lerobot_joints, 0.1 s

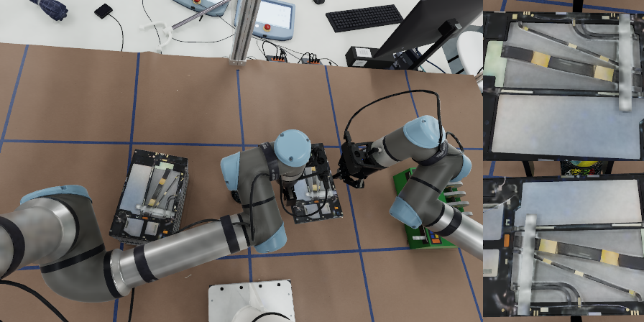R joints 44 -77 113 -77 127 -32, 415 -265 171, -3 25 -97, 100 9 0, 0. L joints -26 -145 -88 -96 -110 7, 394 -94 157, 2 -25 -97, -99 -10 0, 88. Camera 149 195 980, 36 -18 -92, -7 -98 17
{"right_j1.pos": 43.8, "right_j2.pos": -76.7, "right_j3.pos": 113.4, "right_j4.pos": -77.1, "right_j5.pos": 127.2, "right_j6.pos": -31.7, "right_grip.pos": 0, "left_j1.pos": -26.0, "left_j2.pos": -145.1, "left_j3.pos": -88.0, "left_j4.pos": -95.6, "left_j5.pos": -109.6, "left_j6.pos": 7.1, "left_grip.pos": 100}

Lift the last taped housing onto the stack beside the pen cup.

{"right_j1.pos": 42.1, "right_j2.pos": -69.3, "right_j3.pos": 118.4, "right_j4.pos": -87.8, "right_j5.pos": 125.7, "right_j6.pos": -27.9, "right_grip.pos": 0, "left_j1.pos": -29.5, "left_j2.pos": -139.6, "left_j3.pos": -100.4, "left_j4.pos": -88.4, "left_j5.pos": -113.2, "left_j6.pos": 11.0, "left_grip.pos": 100}
